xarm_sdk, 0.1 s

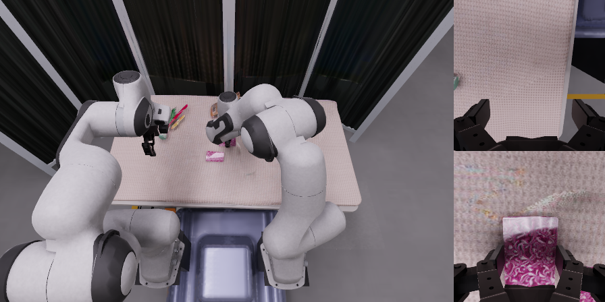R 507 -17 19, 1 1 -100, -100 0 -1, 52. L 319 256 288, -5 2 -100, -100 -3 5, 85. Camera -168 -29 1101, 49 1 -87, 1 -100 -1
right.set_servo_cartesian([506.7, -16.8, 19.5, -179.7, 0.4, -90.0])
right.set_gripper_position(524)
left.set_servo_cartesian([319.4, 255.7, 288.2, 177.4, 1.4, -88.6])
left.set_gripper_position(850)

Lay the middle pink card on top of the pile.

right.set_servo_cartesian([484.9, -5.9, 50.7, -179.9, 0.1, -90.1])
right.set_gripper_position(404)
